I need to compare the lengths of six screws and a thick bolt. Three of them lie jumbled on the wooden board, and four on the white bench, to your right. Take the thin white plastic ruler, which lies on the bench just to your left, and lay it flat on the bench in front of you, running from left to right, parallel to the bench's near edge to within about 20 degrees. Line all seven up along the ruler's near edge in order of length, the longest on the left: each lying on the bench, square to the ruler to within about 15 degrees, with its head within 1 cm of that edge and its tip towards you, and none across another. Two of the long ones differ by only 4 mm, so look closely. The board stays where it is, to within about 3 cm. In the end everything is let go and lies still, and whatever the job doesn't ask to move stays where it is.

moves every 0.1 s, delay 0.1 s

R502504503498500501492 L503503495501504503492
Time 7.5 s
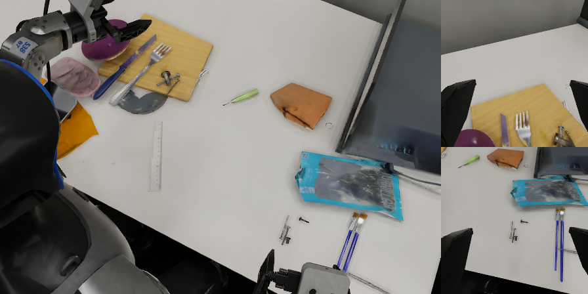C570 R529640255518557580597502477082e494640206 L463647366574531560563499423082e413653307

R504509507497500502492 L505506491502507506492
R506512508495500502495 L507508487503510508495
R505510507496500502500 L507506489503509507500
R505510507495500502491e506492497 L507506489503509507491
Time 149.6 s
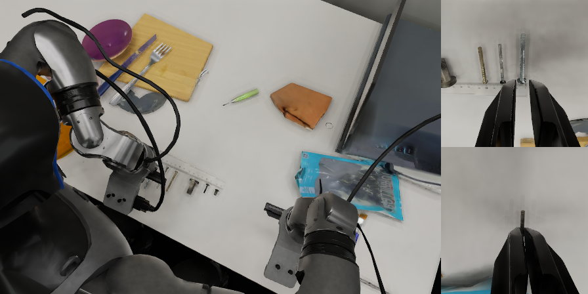C570 R532682268500600499408500539003e525613236 L468682299505599514409499540011e441621326

hold
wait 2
R496498504 L499498505499500500508
R491496507501499500500 L497496511499499501508
R486495510 L496495514499498501505
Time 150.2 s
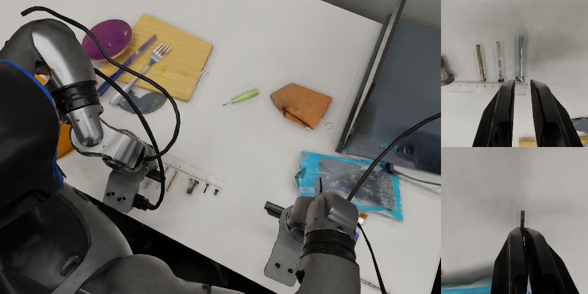C570 R532681269500600499408501539003e525613236 L468681300505599514408499539015e440620326

R484495511502499502500 L497496513498499502500
R485495511503499502500 L497496514498499502500
R485495511503499502500 L497496514498499501500
R485495512503499501500 L497496514498498501500
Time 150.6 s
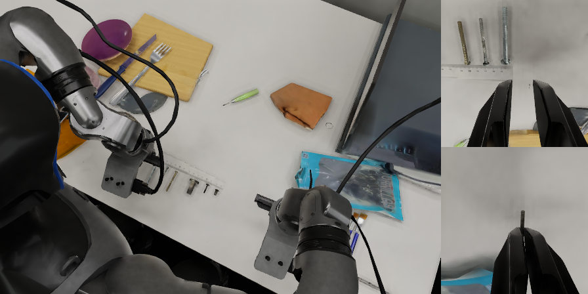C570 R528680272499600501407499538003e525613237 L466680306502599513407497537018e434617328

R488495510 L497496511
R485498509 L497497511498499501509
R484499509501499502500 L497498512498498501509
R482501509 L497498514498498501505
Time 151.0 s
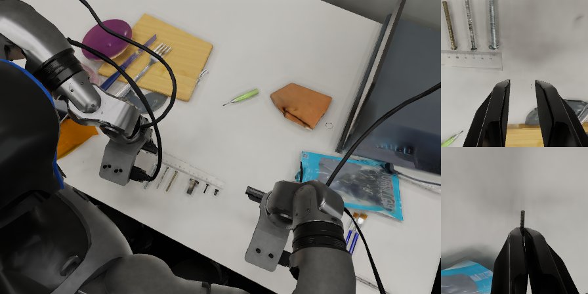C570 R524678275499600503407498537003e525613238 L465678310500599511406496535023e430614329

R483500509 L497498513498498501500
R483500509 L497497513
R483500510501499502500 L497497513498498500500
R483501509 L497497514498497500500
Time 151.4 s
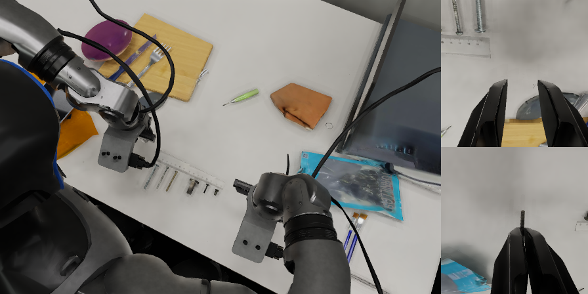C570 R519678278498600504407497536003e526614240 L463677315499600510406496533026e426612329

R483501509 L498498514498497500500
R482500509 L498498514499498500509
R482500508 L497497514499498500509
R482500507 L496496514498498500505
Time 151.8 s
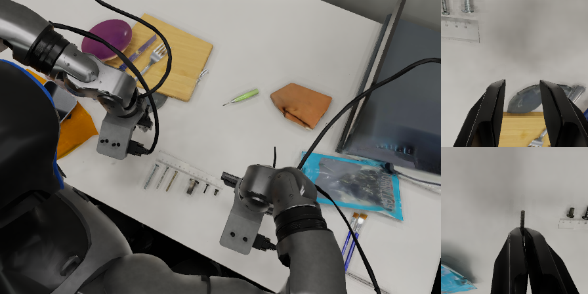C570 R514678282497600505407496536003e525615242 L462677320498600508405496530031e423610329

R482500507 L496496513498498500500
R482500508 L496497513498497500500
R482500507 L496497513498497500500
R482500507 L496496514498497500500
